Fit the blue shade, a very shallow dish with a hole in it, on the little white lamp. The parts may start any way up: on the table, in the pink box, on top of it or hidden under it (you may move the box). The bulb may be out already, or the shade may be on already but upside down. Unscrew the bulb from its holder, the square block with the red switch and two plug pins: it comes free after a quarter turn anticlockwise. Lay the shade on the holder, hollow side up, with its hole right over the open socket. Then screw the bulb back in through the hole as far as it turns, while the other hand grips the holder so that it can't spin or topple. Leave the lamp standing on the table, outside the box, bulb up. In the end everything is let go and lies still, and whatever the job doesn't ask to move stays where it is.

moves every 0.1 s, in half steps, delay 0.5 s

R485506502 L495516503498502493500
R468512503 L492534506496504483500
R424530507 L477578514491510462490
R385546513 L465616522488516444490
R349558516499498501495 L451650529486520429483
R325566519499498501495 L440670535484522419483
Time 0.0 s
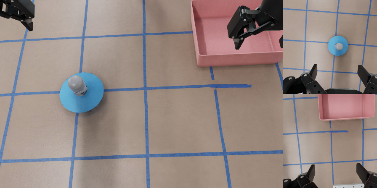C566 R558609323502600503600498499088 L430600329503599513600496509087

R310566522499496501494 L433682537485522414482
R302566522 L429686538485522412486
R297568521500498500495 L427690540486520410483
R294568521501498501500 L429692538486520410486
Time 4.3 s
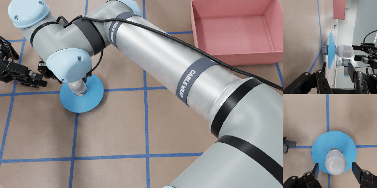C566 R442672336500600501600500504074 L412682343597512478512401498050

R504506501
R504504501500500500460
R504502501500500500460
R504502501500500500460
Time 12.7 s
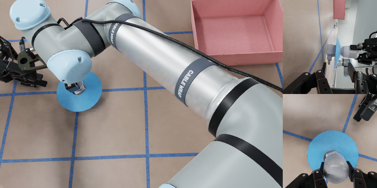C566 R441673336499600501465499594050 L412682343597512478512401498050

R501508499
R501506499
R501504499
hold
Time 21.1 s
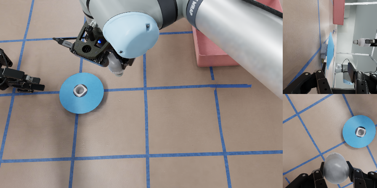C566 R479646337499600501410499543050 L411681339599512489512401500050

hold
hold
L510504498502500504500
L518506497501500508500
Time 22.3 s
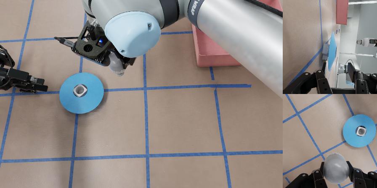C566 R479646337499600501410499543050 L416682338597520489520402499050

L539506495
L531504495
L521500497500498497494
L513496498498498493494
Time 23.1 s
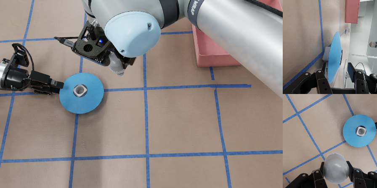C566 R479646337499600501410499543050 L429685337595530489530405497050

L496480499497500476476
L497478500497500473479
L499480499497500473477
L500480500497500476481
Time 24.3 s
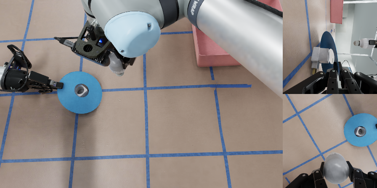C566 R479646337499600501410499543050 L429679337599508489508400500003

hold
hold
hold
hold
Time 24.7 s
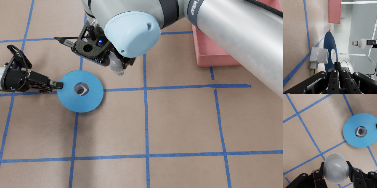C566 R479646337499600501410499543050 L429679337599506489506400500002

L503488500
L507476498
L514442499497498500498
L520414499493498502498
L521406497465490506498
L518408495440482511498
L512426492405470514498
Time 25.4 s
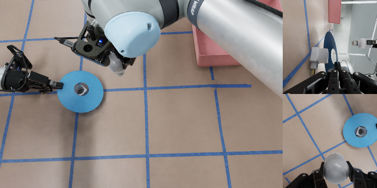C566 R479646337499600500410499543050 L429679337599506489506400500002

L508444491379462516498
L501460490361456513498
L499470489350452509498
L496480486347448504498
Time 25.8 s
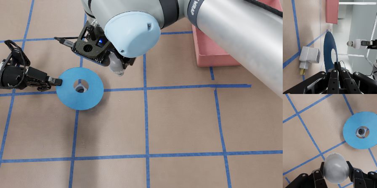C566 R479646337499600500410499543050 L431670336599507491508401508002

L496486483344444498498
L493492481341440493498
L493498478338438487498
L493504478335434482498
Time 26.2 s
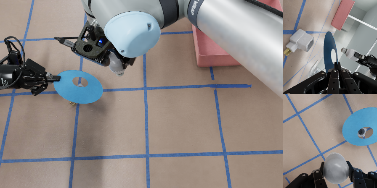C566 R479646337499600501410499543050 L432663335599512501509418557002

L491510476331430476498
L491518476330426469498
L491526476325422463498
L490536478322416454498
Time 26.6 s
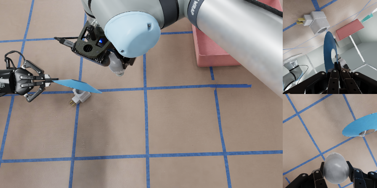C566 R479646337499600501410499543050 L432662333598516514493464593002

L490544478318410446498
L492556479316406439498
L490564481314402432498
L492568482323402429498
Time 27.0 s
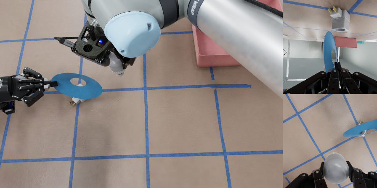C566 R479646337499600501410499543050 L431664331594521525471518594002

L493570483331404428498
L495562485351412433498
L496554486369422437498
L498544487393434446498
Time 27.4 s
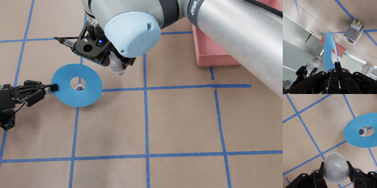C566 R479646337499600501410499543050 L430667329590526535457562565002

L499530489417446456498
L501520490438460467498
L501510493460474478498
L501504496479486487498
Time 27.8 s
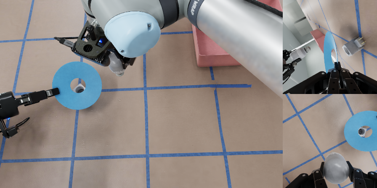C566 R479646337499600501410499543050 L429673328585530544458588523002

L501502499490494494498
L500500500496496496498
hold
hold
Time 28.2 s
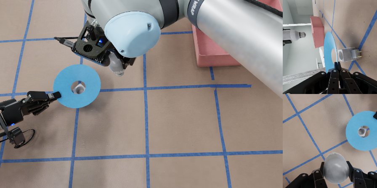C566 R479646337499600501410499543050 L429677327580532551472595486002

hold
hold
hold
hold
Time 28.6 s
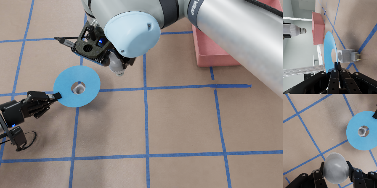C566 R479646337499600501410499543050 L429677327579532552475595481002

L500506500
L500512500503502500498
L499520501
L497526503506500500498
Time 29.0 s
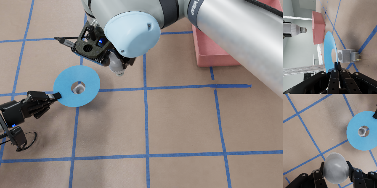C566 R479646337499600501410499543050 L429677327579531552475595481002

L497528503
L500526503
L499522501
L500516500
L500512500
L500506500
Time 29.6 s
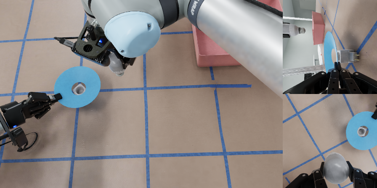C566 R479646337499600501410499543050 L429679327579530553475595482002

hold
hold
hold
hold
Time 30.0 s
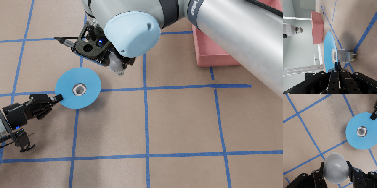C566 R479646337499600501410499543050 L429682327579530553475595483002

L500500500500502500516
L500500500500502500516
L496498496500502500516
L490496494500500500516
L475490483500500500508
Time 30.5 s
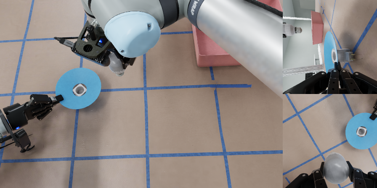C566 R479646337499600501410499543050 L429682327579530553475595483002

L462486477
L459488474479492487500
L460492476460484473500
L473502482429474451500
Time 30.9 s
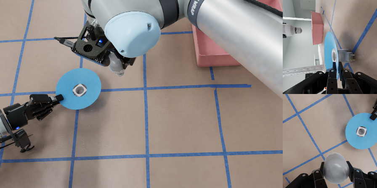C566 R479646337499600501410499543050 L429682327580530552476595483018

L484510488404464434500
L493518496386458421521
L500524500376456411521
L506528505371454410539
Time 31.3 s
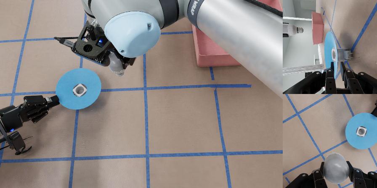C566 R479646337499600501410499543050 L425681324580530553478595479018

L509528508371454410539
L513524509383460418535
L513522509395464426524
L512516508418472441515
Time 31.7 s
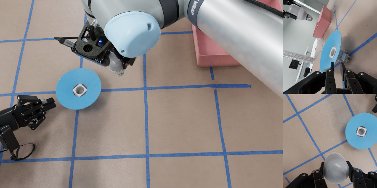C566 R479646337499600501410499543050 L423682323580529553510580441018

L509512505438478456507
L507508504459486471500
L503504503475492483500
L501502501487496491500
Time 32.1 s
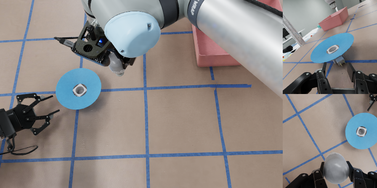C566 R479646337499600501410499543050 L424685324580527553544532416057

L501502501494498495500
hold
hold
hold
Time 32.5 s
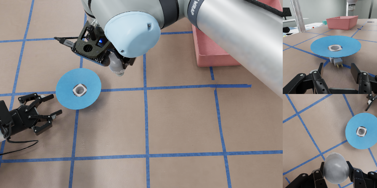C566 R479646337499600501410499543050 L425687325581526553555503416063

hold
hold
hold
hold
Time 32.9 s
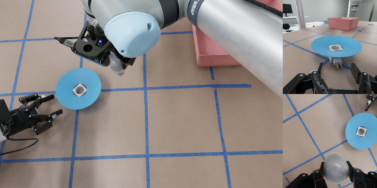C566 R479646337499600501410499543050 L425687325581525553555499417063

L509502505
L516504512
L537512525500504500500
L556518536500506500500
L568522544500508500500
L574522549500508500500
L574522546
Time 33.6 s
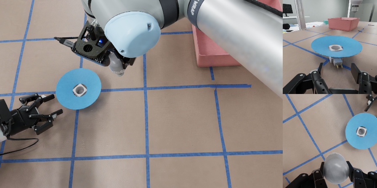C566 R479646337499600501410499543050 L425687326581525553555499417063

L572520545
L563518537
L554516532
L541512523
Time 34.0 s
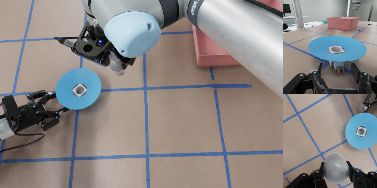C566 R479646337499600501410499543050 L432689330582525551553499415063

L529508515
L519504509
L510502504
L506502502500500500492
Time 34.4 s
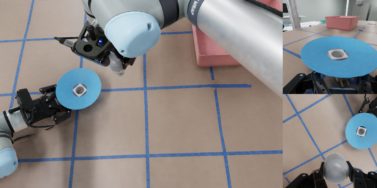C566 R479646337499600501410499543050 L440692335583526550552499415063

L503502503500500500492
L501502501500500500488
L501500501500500500488
L500500500500500500460
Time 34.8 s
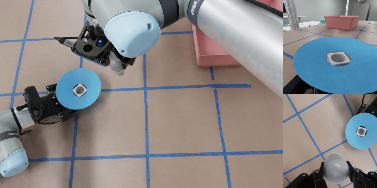C566 R479646337499600501410499543050 L443693337583525550552499414063

L500500500500500500460
L500500500500500500460
L500500500500500500460
L500500500500500500460
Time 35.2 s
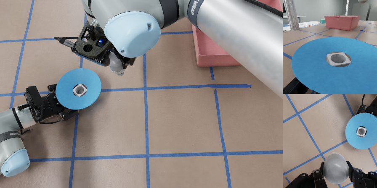C566 R479646337499600501410499543050 L444693337583525550552499414055

L500500500500500500460
R484504500 L500500500500500500460
R469510499
R426518499499498499490
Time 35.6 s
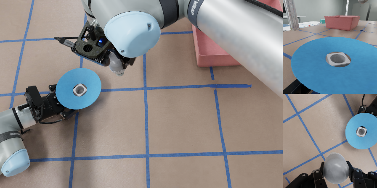C566 R479646337499600501410499543050 L444693338583525550552499414048

R388528497
R352536495
R331544495499496499490
R325564492
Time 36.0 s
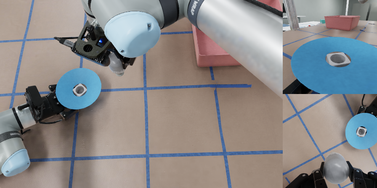C566 R479646337499600501410499543050 L444693338583525550552499414048

R325584492499494499490
R359596493
R393606494
R433596494
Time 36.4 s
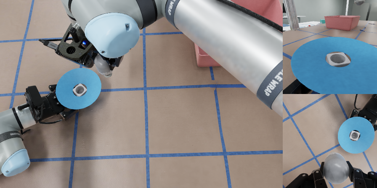C566 R465649337499600500409499543050 L444693338583525550552499414048

R460582497
R479562497
R489546498
R496532496
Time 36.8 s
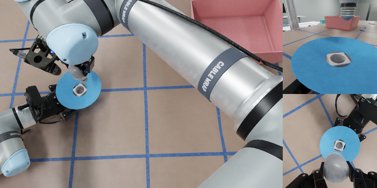C566 R446659337500600500409500541050 L444693338583525550552499414048

R497522497
R498514496
R500510497
R500506497
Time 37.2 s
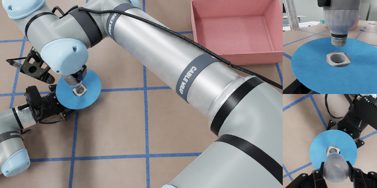C566 R441667337500600500408500540050 L444693338583525550552499414048

R500506497
R499504499
R499504499
hold
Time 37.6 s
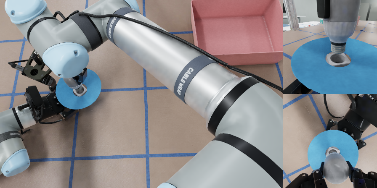C566 R441669337500600500408500540050 L444693338583525550552499414047

hold
hold
hold
hold
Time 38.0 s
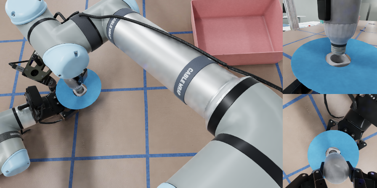C566 R441670336500600499408500540050 L444693338583525550552499414047

R500502500
R500508500
R500514500
R500518500
R501522499
R501524499
R501524499
R501526499
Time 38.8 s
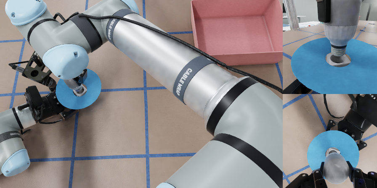C566 R441670336500600500408500540050 L444693338583525550552499414047

R501526499
R503526497
R501522499
R501520499
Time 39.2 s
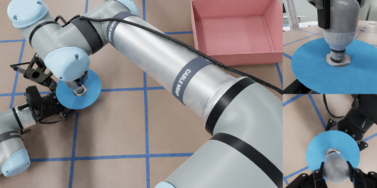C566 R441673336500600500408500540050 L444693338583525550552499414047

R501514499
R501510499
R501506499
R501504499
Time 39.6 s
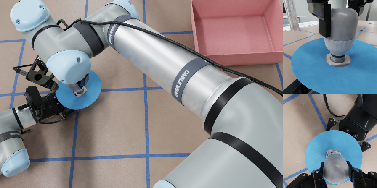C566 R441676336500600500408500540050 L444693338583525550552499414047

hold
hold
hold
hold
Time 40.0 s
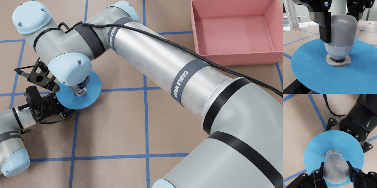C566 R441677336500600500408500540050 L444693338583525550552499414047

hold
R500500500500510500490
R500502500500520500490
R501502501500530500490
R501500501500536500490
R501500501500544500490
R501500501499552499490
R501500501499568499490
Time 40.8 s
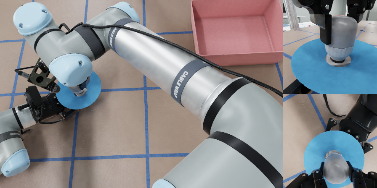C566 R441677336500600500409500542050 L444693338583525550552499414047

R501500501499582499490
R501500501500598500490
R501500501500610500490
R501500501500614500490
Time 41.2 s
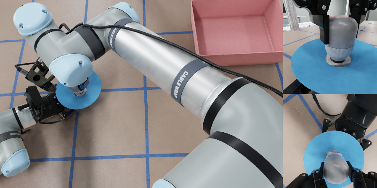C566 R441678336500600500417500556050 L444693338583525550552499414047

R501500501500614500490
R503500500500604500490
R503500500500594500490
R503500500500594500490
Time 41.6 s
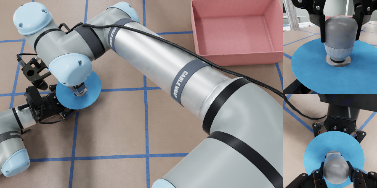C566 R441677336500600500441500581050 L444693337583525550552499414047

R503500500499592499490
R503500500499574499490 L500500500500500500460
R503500500499556499490 L500500500500500500460
R503498500499546499490 L500500500500500500460
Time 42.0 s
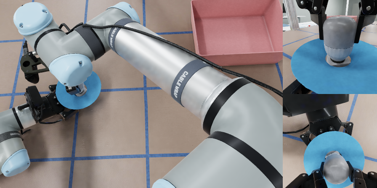C566 R441677336500600500473500596050 L444693337583525550552499414046

R501500501500540500490 L500500500500500500460
R501500501500536500490 L500500500500500500460
R501500501500534500490
R501500501500534500490
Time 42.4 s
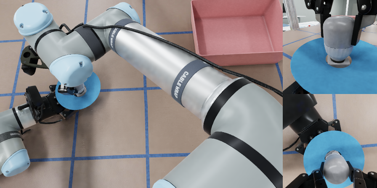C566 R441677336500600500510500600050 L444693337583525550552499414042

R501500501500534500490
R501500501500534500490
R501500501500534500490
R501500501500534500490
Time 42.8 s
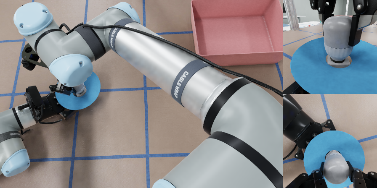C566 R441677336500600500526500597050 L444693337583525550552499414042

R500500500500500500490
R500500500500500500490
R501498501
R501496501
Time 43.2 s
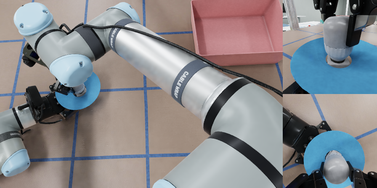C566 R441677336500600500539500592050 L444693337583525550552499414042

R501494501
R504492501
R504490501
R504490501
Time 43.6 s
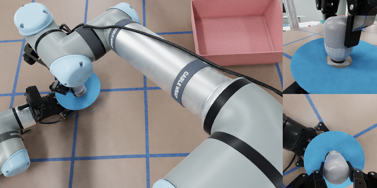C566 R441678336500600500543500590050 L444693337583525550552499414042

R503490503
R503490503
R503490503
R502490504500504500490
R502492504500508500490
R502492504500512500490
R502494504500516500490
R502496504501516501490
R500500500500500500490
R500500500500500500490
